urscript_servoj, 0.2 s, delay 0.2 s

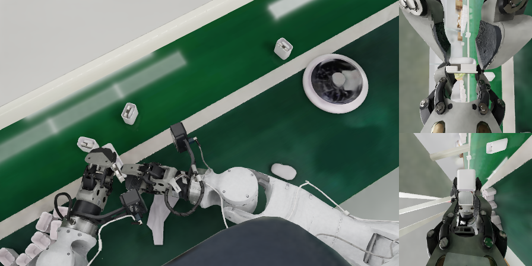R joints -81 -64 54 -102 30 9 8, 430 9 156, 69 70 -17, -25 2 -97, 35. L joints 29 -51 11 -89 108 27 -10, 485 31 142, 68 -71 -18, -26 0 -96, 46. Camera 176 -19 1035, 27 -16 -95, -51 -86 0
servoj([-1.4222, -1.1225, 0.9498, -1.7873, 0.5157, 0.1518, 0.1320]) # right
rq_move(181) # right
servoj([0.5002, -0.8841, 0.1896, -1.5457, 1.8813, 0.4633, -0.1681]) # left
rq_move(158) # left

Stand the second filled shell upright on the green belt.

servoj([-1.3874, -1.1403, 0.9500, -1.7395, 0.5187, 0.1471, 0.1501]) # right
rq_move(212) # right
rq_move(190) # left
